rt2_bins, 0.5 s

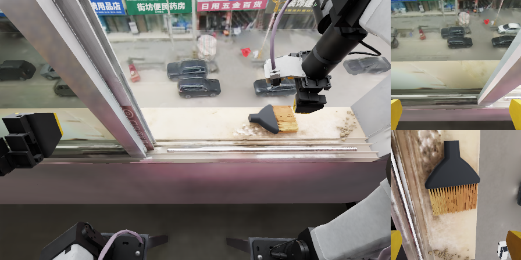R 377 -243 172, 13 0 -99, 99 -2 13, 90. L 187 276 316, 83 2 -56, 2 -100 0, 94. Camera 47 5 548, 48 2 -88, 2 -100 -1

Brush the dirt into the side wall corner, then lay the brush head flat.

0 125 123 133 120 126 128 1 128 128 128 128 128 128 0
